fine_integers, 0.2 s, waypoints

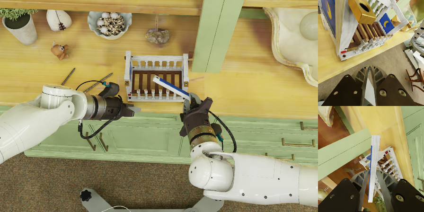R 506 -118 135, 90 12 -42, -42 48 -77, 14. L 505 44 57, 26 -69 -68, -46 -70 54, 0. Camera 85 -26 1048, 40 0 -92, 0 -100 0
50631,-11815,13517,-11072,17238,-5587,1381,50461,4394,5706,23340,-4607,5505,0

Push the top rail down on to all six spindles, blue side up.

51652,-7089,12196,-12465,13484,-8609,0,50412,4387,5773,23260,-4482,5562,0
